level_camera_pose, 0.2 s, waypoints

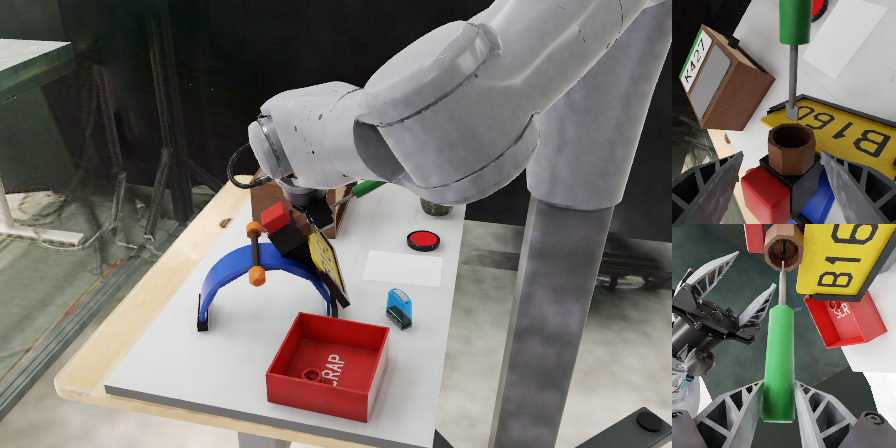R 88 427 923, -45 36 -82, 48 87 12, 20. L -49 466 877, 1 72 69, 44 62 -65, 56. Camera 680, 0 49 87, 100 0 0
R522607481455536418548587512020 L488616469501572569544562435056

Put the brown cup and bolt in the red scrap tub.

R521607481454536419548587511000 L488618468502572569545561435056
